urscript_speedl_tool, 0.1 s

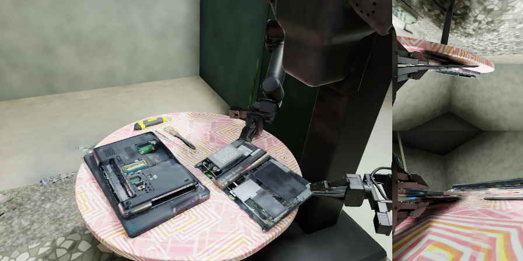R 177 593 871, -50 17 -85, 16 98 10, 27. L 348 594 618, -97 14 19, -16 -98 -10, 4. Camera 636, 0 54 84, 100 0 0

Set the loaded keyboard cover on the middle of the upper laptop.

speedl(in_tool([0.000, 0.006, -0.005, 0.00, 0.00, 0.00]), a=5) # right
rq_move(190) # right
speedl(in_tool([0.000, 0.000, 0.000, 0.00, 0.00, 0.00]), a=5) # left
rq_move(255) # left
